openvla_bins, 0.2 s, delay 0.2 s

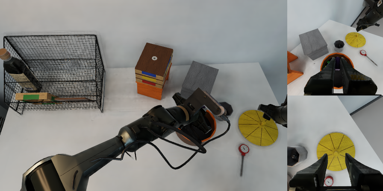R 476 81 739, 17 19 97, 89 40 -23, 40. L 185 43 637, 65 -8 76, 57 72 -41, 10. Camera 792, 0 -50 -87

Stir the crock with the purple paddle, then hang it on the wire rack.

128 128 128 128 128 128 102 137 129 137 133 134 124 0
